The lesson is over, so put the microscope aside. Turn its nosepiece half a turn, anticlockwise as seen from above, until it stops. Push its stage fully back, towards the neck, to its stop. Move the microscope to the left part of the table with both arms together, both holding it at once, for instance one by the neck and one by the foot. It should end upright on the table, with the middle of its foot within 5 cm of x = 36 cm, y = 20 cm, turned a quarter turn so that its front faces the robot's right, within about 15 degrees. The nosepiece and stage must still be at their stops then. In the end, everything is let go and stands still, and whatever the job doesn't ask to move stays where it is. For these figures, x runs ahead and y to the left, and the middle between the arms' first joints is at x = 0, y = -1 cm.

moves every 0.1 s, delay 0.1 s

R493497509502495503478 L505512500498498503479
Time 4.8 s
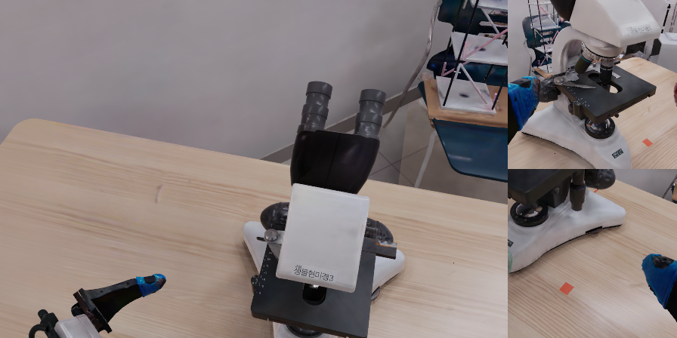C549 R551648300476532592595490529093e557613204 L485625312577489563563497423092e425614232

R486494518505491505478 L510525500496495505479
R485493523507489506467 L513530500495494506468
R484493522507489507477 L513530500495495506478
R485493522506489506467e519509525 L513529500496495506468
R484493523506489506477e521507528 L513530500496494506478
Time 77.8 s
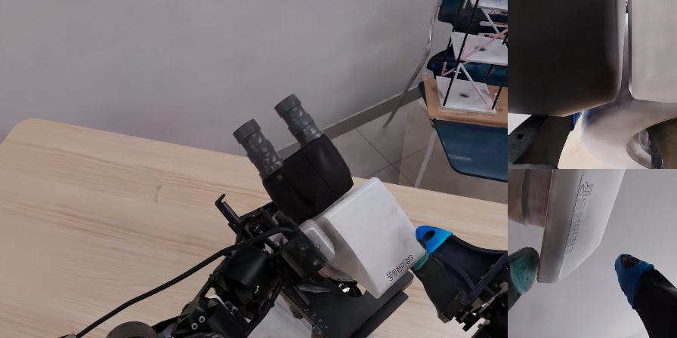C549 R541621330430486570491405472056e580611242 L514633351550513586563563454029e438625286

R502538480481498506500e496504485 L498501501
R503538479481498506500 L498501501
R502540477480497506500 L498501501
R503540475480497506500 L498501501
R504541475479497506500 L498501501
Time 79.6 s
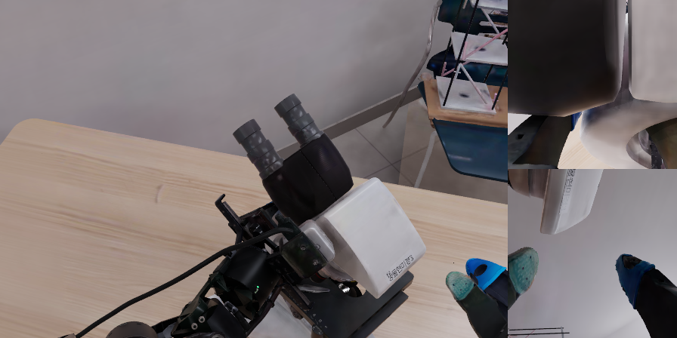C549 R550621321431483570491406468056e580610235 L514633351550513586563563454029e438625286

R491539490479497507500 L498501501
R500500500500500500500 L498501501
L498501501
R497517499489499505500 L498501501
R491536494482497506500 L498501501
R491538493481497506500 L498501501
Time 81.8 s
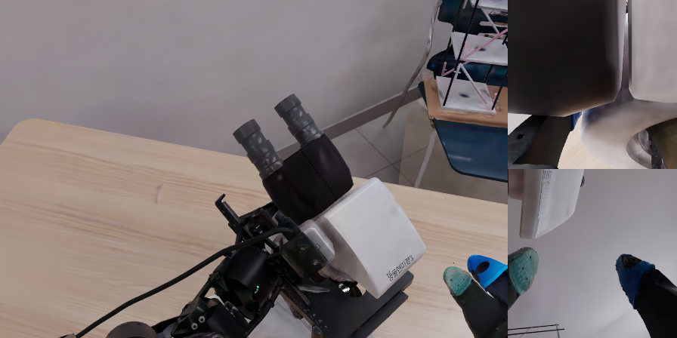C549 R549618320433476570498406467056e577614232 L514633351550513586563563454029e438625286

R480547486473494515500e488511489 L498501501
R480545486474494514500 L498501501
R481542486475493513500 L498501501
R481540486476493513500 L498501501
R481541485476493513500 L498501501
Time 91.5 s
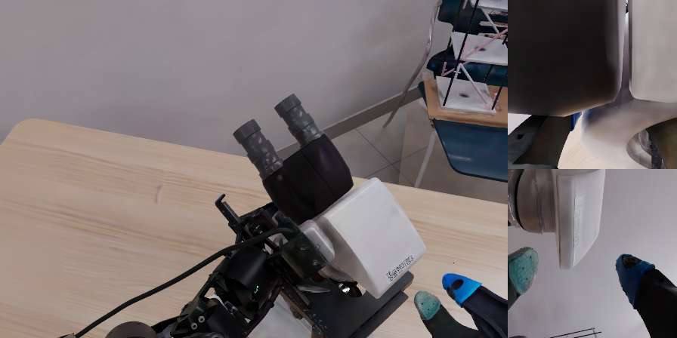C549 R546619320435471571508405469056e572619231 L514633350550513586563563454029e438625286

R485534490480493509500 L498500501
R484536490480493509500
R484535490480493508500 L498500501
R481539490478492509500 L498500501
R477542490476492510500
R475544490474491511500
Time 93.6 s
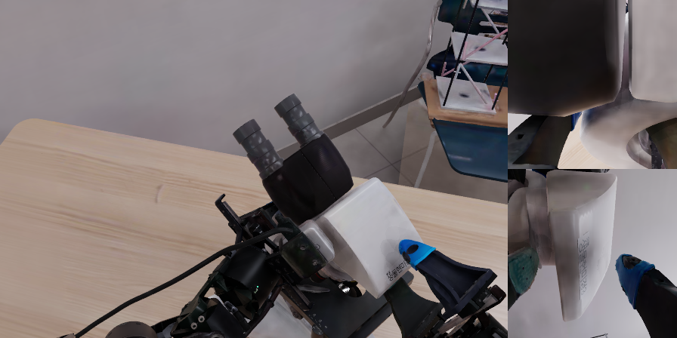C549 R534624327433479572514402485044e569622237 L514633351550513586563563454029e438625286

R480536487480493507485
R480536486480493507500
R481536487480493507500 L498500501
R481535487480492507500
R481536487480492507468
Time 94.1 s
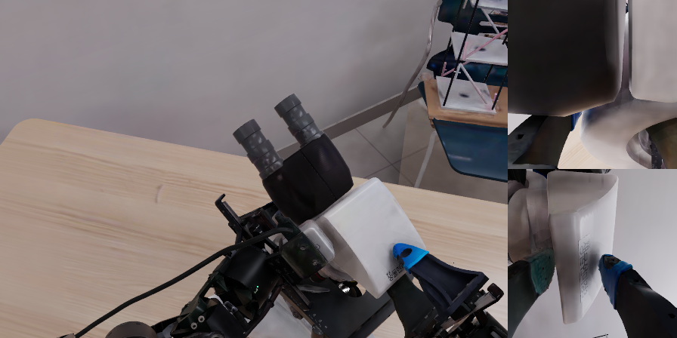C549 R534624327433479572514402485032e569622237 L514633351550513586563563454029e438625286

R480537486480492507468
R480536486480492507468
R481536487480492507490
R481537487480493507490
R481531488482493507490 L498500501
R482525489485493507490
R483521490487493508490
R483516491489494508490
R485510493491494509490 L498501501
R485505493493494509490
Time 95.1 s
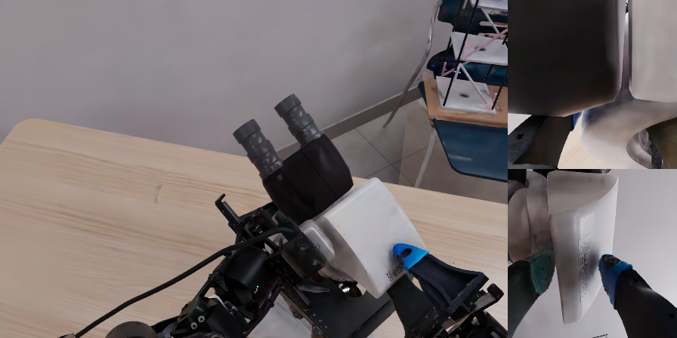C549 R534624327433479572514402485032e569623237 L514633351550513586563563454029e438625286

R486506493492494509490
R486506493492494510490
R485506493492494510490
R485506493492494510490
R485506493492494510490
R485506493492494510490
R485506493492494510490
R485506493492494510490
R485506493492494510490
R486506494492495510490
R487506494494495507490
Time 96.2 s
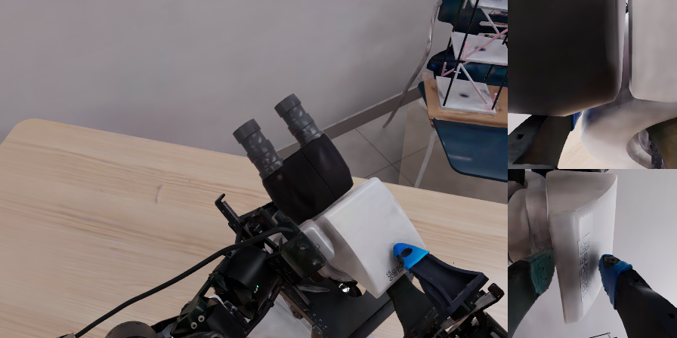C549 R534624327435478573518403487032e569623237 L514633351550513586563563454029e438625286

R488505495496495504490
R488505495496495503490
R488504495496495503490
R488504495496495503490
R488505495496495503490
R488505494496495503490
R488504494496495503490
R488505494496495503490
R488505494496495503490
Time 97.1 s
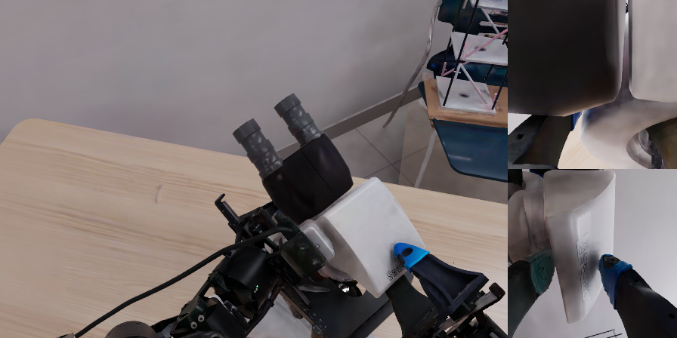C549 R534624327435478573519403488032e569623236 L514633351550513586563563454029e437625286

R488505494497495503490
R488502495497495503490 L498498501
R489499495497495503490 L499495501
R489496495497495502490 L498493501
R489494494497495502490 L499490500
R489495494498495502490 L499490500
R490495496499495502490 L499490501
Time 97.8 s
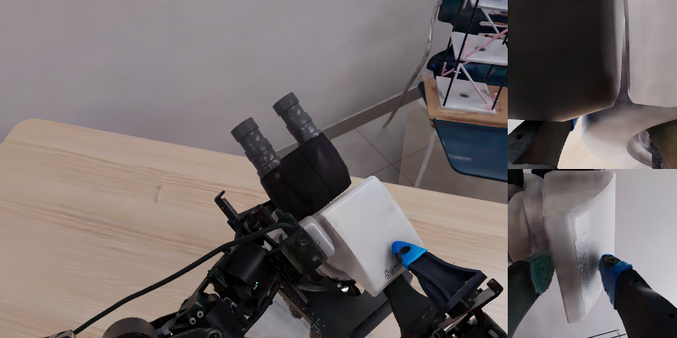C549 R533623327435481573519402491032e569622236 L514633351550516585561563453030e437624287

R490495497499496502490 L498490502502500497490e500502496
R489494498499496502490 L497489503501500497490e499502496
R489493499499496501490 L496489504501499497490
R489493500498496501490 L496489504501499497490
R488492501498496501490 L496488505501499496490
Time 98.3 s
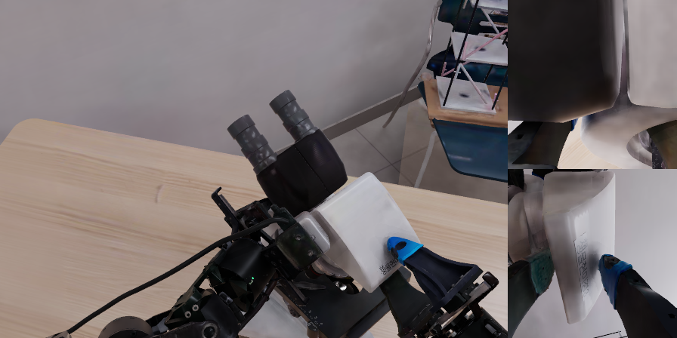C549 R532622328434483574517402493032e570622237 L513633352550517585562561451030e437625286

R488491502498497500490 L495488505501499496490
R488491502498497500490 L495488506500499496490
R488491503499497500490 L495488506500499496490
R489491503499497500490 L495488506501499496490
R488490504498497500490 L494488507500499496490
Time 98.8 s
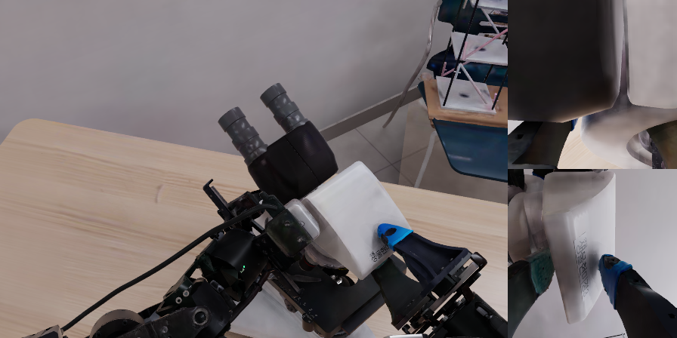C549 R529620331434488574514401497032e570622239 L510632354551518584564558449030e436624286

R488490505498497499490 L493488507500499496490
R488490505499497499490 L493487507500499496490
R488490505499498500490 L493487508500499495490
R489490506499498500490 L493487508500499495490
R488489506499498499490 L492488509500499496490
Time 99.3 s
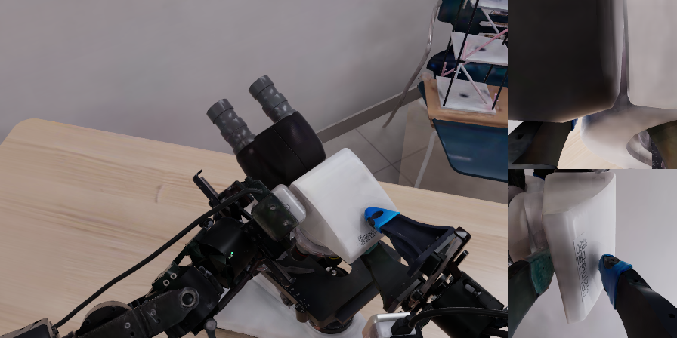C549 R526618334433495574510400501032e571622242 L508632357551520584566553447030e434623286

R489489507499499499490 L492487509500499496490
R489490507499499499490 L493487509500499496490
R490490507499499499490 L493487508500499496490
R490490507499499499490 L493487508501499496490
R490489507499498499490 L493487508501499496490
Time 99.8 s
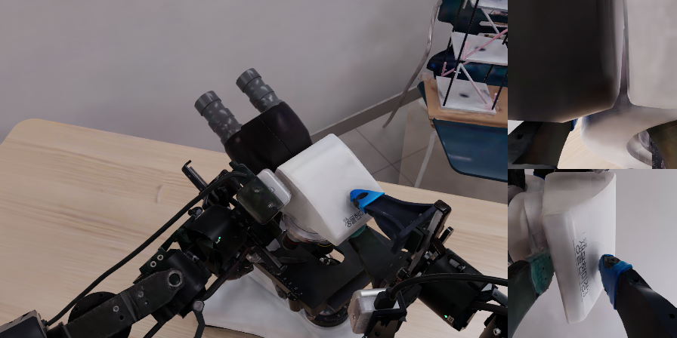C549 R522615338434501575505400506032e570622247 L505631360552522583569547445030e433622287

R491490507 L493488508500499496490
R491490507500499500490 L493488508500499496490
R492490506500499500490 L494488508501499496490
R492490506500499500490 L494488508501499496490
R492490506501499500490 L494488508501499496490
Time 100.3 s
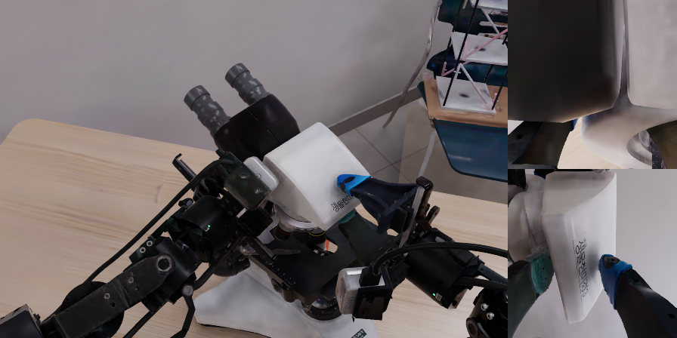C549 R520614342434507575501401511032e570621252 L503631363552523582570543443030e432621287

R492490506501499500490 L494488507501499496490
R493490505501499500490 L494487507501499497490
R494490505 L495488507501500497490
R495490504502499500490 L495488506502500497490
R496490503 L495487505502499497490
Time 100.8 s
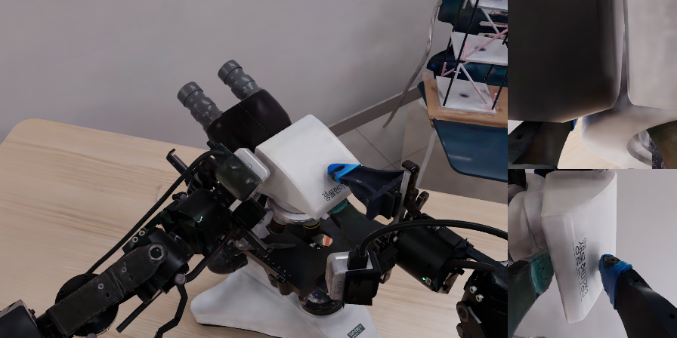C549 R518613344434511575498401513032e569621255 L501631364553524582571540442030e432621287

R497490503 L496487505502499497490
R498491502 L497487504502499498490
R498491502503500501490 L497487504503499498490
R499491502503500501490 L497487504503500498490
R499491501503500501490 L497487504503500498490
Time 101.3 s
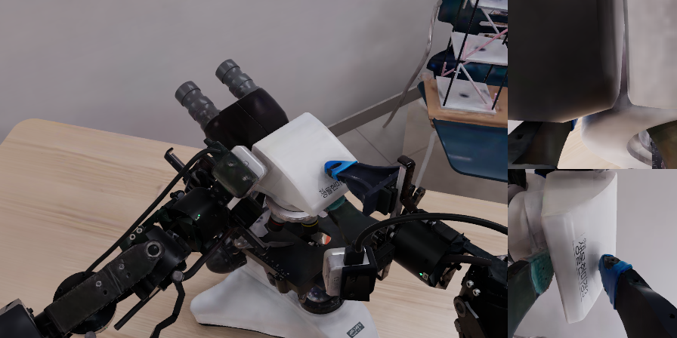C549 R517613344434512574498401514032e569621256 L501631365553524582572539442030e432621287

R499491501503500501490 L497487503503499498490
R499491501504500501490 L497487503503499498490
R499491501504500501490 L497487503503499498490
R499491501504500501490 L497487503503499498490
R499491501504499501490 L497487503503499498490
R499491501504499501490 L497487503503499498490
R499491501504500501490 L497487503503499498490
R499491501504500501490 L497487503503499498490
R499491501503500501490 L498487503503499498490
R499491501504500501490 L497487503503499498490
R499491501504499501490 L497487503503499498490
R499491501504499501490 L497487503503499498490
R499488501504499502490 L497485503503499498490
R499485501504500501490 L497483503503499498490
R499485501504500501490 L498483503503499498490
R499486501504499502490 L498483503503500498490
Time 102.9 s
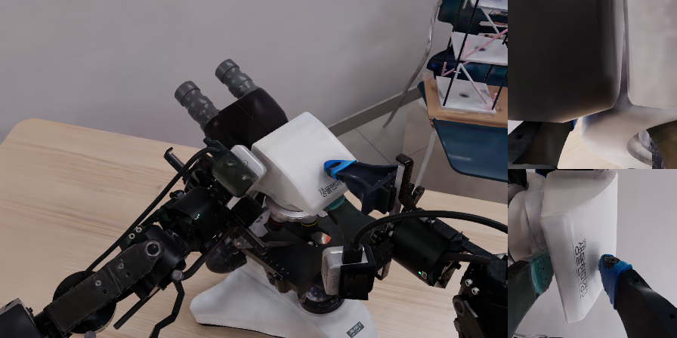C549 R517613344435513575497401515031e569621256 L500631365552524582572539442030e432621287

R499485501505499502490 L498482503504500498490
R499485501505499502490 L498482503504500498490
R500485501505499502490 L498483503503500498490
R500485501505499502490 L498483503503500498490
R500485501505499503490 L498482503504500498490
R500485501505499503490 L498482504504500498490
R500485501505499503490 L498482504504500498490
R500485501505499503490 L498482503504499498490
R500485501505499503490 L498482503504499498490
R500485501505500502490 L498482504504500498490
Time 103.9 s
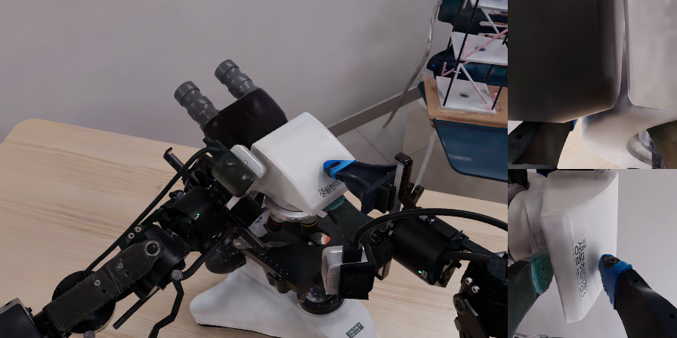C549 R517613344434514574497401515031e569621256 L500631365552525581572539442030e432620287

R499485501505500502490 L498482504504500497490
R499486501505500502490 L498482504504500497490
R500486501505500502490 L498481504504500497490
R500485501505500502490 L498481504504500497490
R500485501505500502490 L498482504504500497490
R500485501505500502490 L498481504504499497490
R500485501505500502490 L499481504504499497490
R500485501505500502490e504496502 L499481504504500497490
R500485501504500502490e504495502 L498481504504500497490
R500486501505500502490 L499481504504499497490
R500486501505500502490 L499481504504499497490
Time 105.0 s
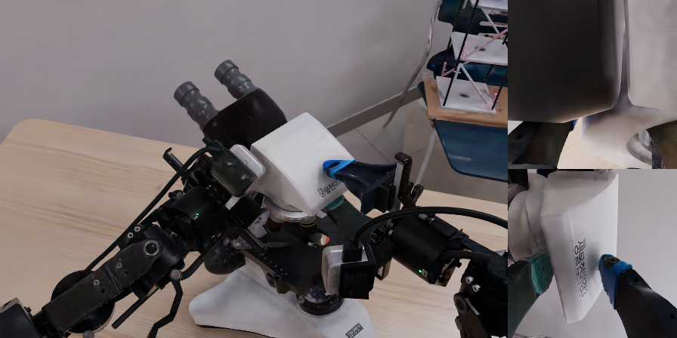C549 R517613344434514574496401516031e569620257 L500632365553525581572538442030e432620287

R500486501505500502490 L499481504504500498490
R500486501505500502490 L499481504504500498490
R500486501505500502490 L499481504504500497490
R500486501505500502490 L499481504504500497490
R500486501505500502490 L499481504504499497490
R500486501505500502490 L499481504505499497490
R500486501505500502490 L499481504504500498490
R501486501505500502490 L499481504504500497490
R501486501505500502490 L499481504504499497490
R500486501505500502490 L499481504504499497490
R500486501505500502490 L499481504504500497490
R501486501505500502490 L499481504504500497490
R500486501505500502490 L499481504504499498490
R500486501505500502490 L499481504505499497490
R500486501505500502490 L499480504505500497490
R500486501505500502490 L499481504504500497490
R501486501505500502490 L499482504504500497490
R501486501505500502490 L499484504504500497490
R500486501505500502490 L499484504505500497490
R500486501505500502490 L499483504505500497490
R501486501505500502490 L499483504504500497490
R501486501505500502490 L499483504504500497490
R501486501505501502490 L499483504505500497490
R500485501505500502490 L499483504504500498490
R500486501505500502490 L499483504504500497490
R501486501505500502490 L499483504505499497490
R501485501505500502490 L499483504505499498490
R501486501505501502490 L499483504504500497490
R500485501505500502490 L499483504504500497490
R500486501505500502490 L499483504504500497490
R501486501505500502490 L499483504504500497490
R501485501505500502490 L499483504504499497490
R500485501505500502490 L499483504505500498490
R500486501505500502490 L499483504504500498490
R501485501505500502490 L499483504504500497490
R501485501505500502490 L499483504504500497490
R500485501505500502490 L499483504505500497490
R501485501505501502490 L499483504505499498490
R501485501505500502490 L499483504504500497490
R500485501505500502490 L499483504504500497490
R500485501505500502490 L499483504505499497490
R501485501505500502490 L499483504504500497490
R500485501505500502490 L499483504504500497490
R500485501505500502490 L499483504505500498490
R501485501505500502490 L499483504504500497490
R501485501505500502490 L499483504504500497490
R500485501505500502490 L499483504505500498490
R501485501505500502490 L499483504505500498490
R501485501505500502490 L499483504504500497490
R500488501505500502490 L499486504504500497490
R500490501505500502490 L499488504504500497490
R501490501505500502490 L499488504504500497490
R501489501505500502490 L499488504504499498490
R501489501505501502490 L499488504504499498490
R501490501505501502490 L500488504504500498490
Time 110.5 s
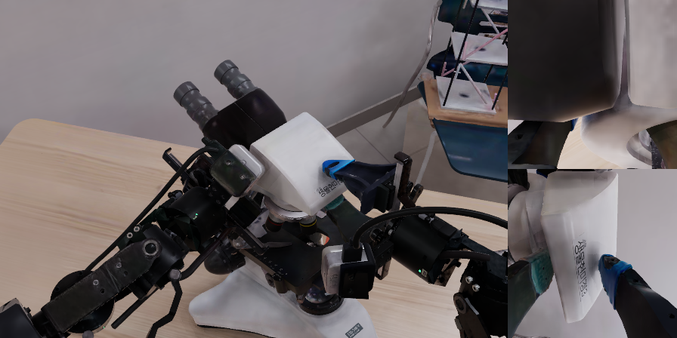C549 R517613344434514574496401516031e569620257 L500631365553525581572538442030e432620287

R501489501505500502490 L499488504504499498490
R501489501504500502490 L499488504504499498490
R500490501504500502490 L499488504504500498490
R500490501504500502490 L499488504504499498490
R501490501504500502490 L500488503504499498490
R501489501504500502490 L499488504504499498490
R501489501504500502490 L499488504504499498490
R501489501504500502490 L500488504504500498490
R501489501504501502490 L499488504504499498490
R501489501504500502490 L499488504504499498490
R501489501504500502490 L499488504504500498490
R501490501504500502490 L499488504504499498490
R501490501504500502490 L499488504504499498490
R501489501504500502490 L500488504504500498490
R501489501504500502490 L499488504504499498490
R501490501504501502490 L499488504504499498490
R501490501504501502490 L499488504504500498490
R501489501504500502490 L499488504504500498490
R501489501504500502490 L499488504504499498490
R501490501504501502490 L500488503504499498490
R500489501504500502490 L500488503504500498490
R501489501504500502490 L499488504504500498490
R501489501504500502490 L499488504504499498490
R501490501504500502490 L499488504504499498490
R501490501504501502490 L499488504504500498490
R501490501504501502490 L499488504504499498490
R501489501504500502490 L499488504504499498490
R501489501504500502490 L499488504504499498490
R501490501504501502490 L500488503504500498490
R501490501504500502490 L499488504504500498490
R501490501504500502490 L499488504504499498490
R501484501506500502490 L500481505506499496490
R501478501508500503490 L501474506508500495490
R501473501510500504490 L501468507510500494490
R501467501512500505490 L502462508512500493490
R500462501514500505490 L502456508514500492490
R500457501515500506490 L503449509516500491490
R500455501516500506490 L503447509516500491490
R500453500517499507490 L503445509517500490490
R499451500517499507490 L502443510518500490490
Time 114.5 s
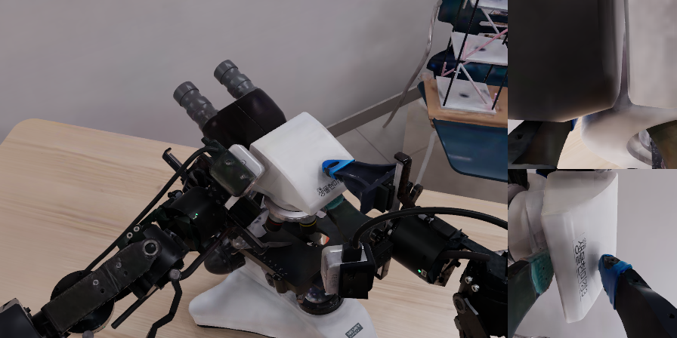C549 R517613344434514574496401515031e569620257 L500631365553525581572538442030e431620287

R498448500518499508490 L501440510519499489490
R495446500519498508490 L498438510519499489490
R493444500520497509490 L495435511520498489490
R492444501520497509490 L493436511520498490490
R500500500500500500490 L500500500500500500490
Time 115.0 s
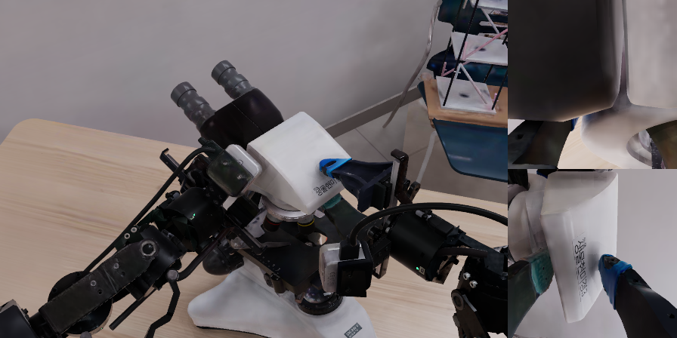C549 R516613345433516573495402517031e569620257 L499631365552525582573537442030e431620287

R500500500 L500500500500500500490
R506497499 L506494501
R510497499 L507494501
R515497498 L505494502
R517496499 L504494502
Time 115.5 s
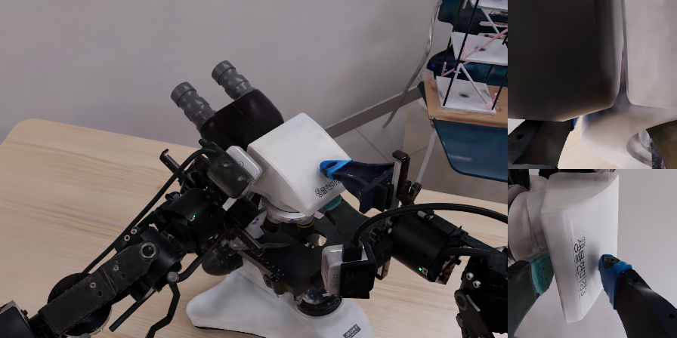C549 R516613343432515572496402517031e570619257 L500631364553524581571539442029e431620287

R520496500 L502494503
R523495502501503500490 L506494504500498497490
R525494502502504500490 L504494505500498497490
R527494503502504500490 L502495505499498496490
R530493503503505500490 L499496505499498496490
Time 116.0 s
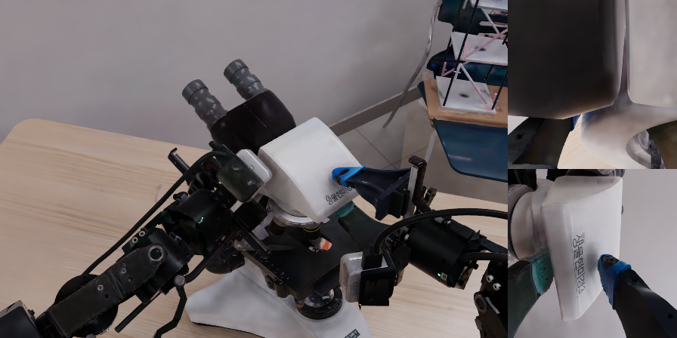C549 R519613342430516569495402518030e572618255 L502631363554523581570541442030e432621287

R536493502503505500490 L499496505499498496490
R532495503502506500471 L505496504499498496490
R545494501501506501472 L514494501500499497490
R537496503501507500473e507495490 L512495502500499497490
R537495503500507501475e507496490 L510495501
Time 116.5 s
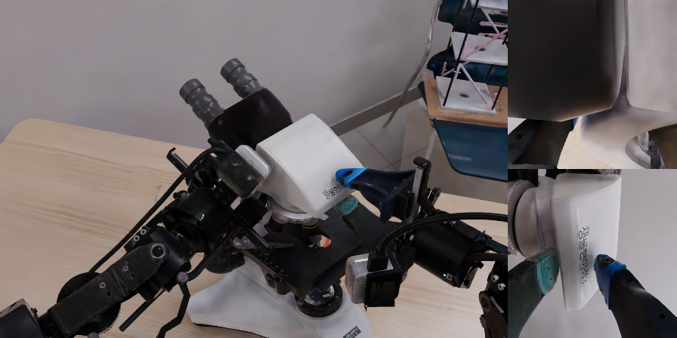C549 R521613342429514569495401515024e573617255 L502631364551524582572540443030e433621287

R529496502499506501476 L508496501500501497490
R519495506500506500476 L501497503499499497490
R518495506501506500490 L500497503499499497490
R518495506501506500490 L500497503499499497490
R518494506501506500490 L501497503499499497490
R518495506501506500490 L500497503499499497490
R518494507501506500490 L500497503499499497490
R518494507501506500490 L501497503499499497490
R518494506501506500490 L500497503499499497490
R518497507501506500490 L502499501499499497490
R517500507501506500490 L504501499499499497490
R517504507501506501490 L505503497499499497490
